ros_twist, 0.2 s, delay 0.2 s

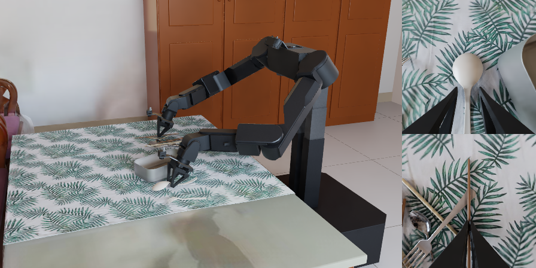R 505 -357 13, 41 -6 -91, -14 -99 1, 4. L 606 181 17, 51 5 -86, 4 -100 -4, 40. Camera 1042 1681 782, -33 -88 -34, -94 35 0

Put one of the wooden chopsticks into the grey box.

right_twist: {linear: {x: 0.000, y: 0.011, z: 0.076}, angular: {x: 0.00, y: 0.00, z: 0.01}}
right_gripper: {position: 0.000}
left_twist: {linear: {x: -0.018, y: 0.002, z: 0.132}, angular: {x: -0.01, y: 0.04, z: -0.01}}
left_gripper: {position: 0.041}
